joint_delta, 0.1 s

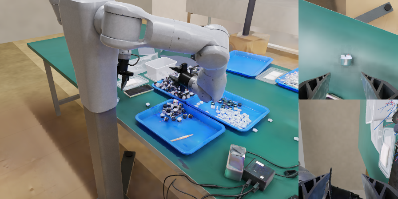R joints -14 -53 -45 -71 138 29 68, 385 -18 160, 0 100 0, 0 0 -100, 38. L joints -14 -43 52 -128 1 2 -50, 184 146 71, -23 -8 -97, -35 94 1, 38. Camera -391 -798 651, 55 66 -51, 77 -63 0

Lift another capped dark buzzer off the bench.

R500500500500500500500501 L510494504498512498508501
